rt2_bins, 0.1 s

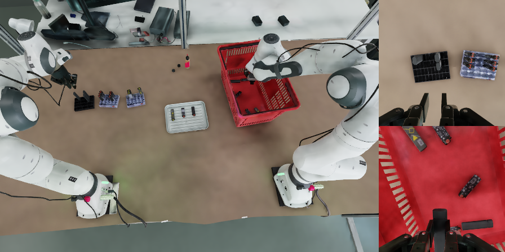R 576 -390 126, 9 -3 -100, 11 99 -2, 20. L 522 644 213, 0 0 -100, 2 -100 0, 22. Camera -175 15 1166, 41 -1 -91, -5 -100 -1

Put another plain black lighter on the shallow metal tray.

0 122 138 146 128 128 129 254 128 128 128 128 128 128 192
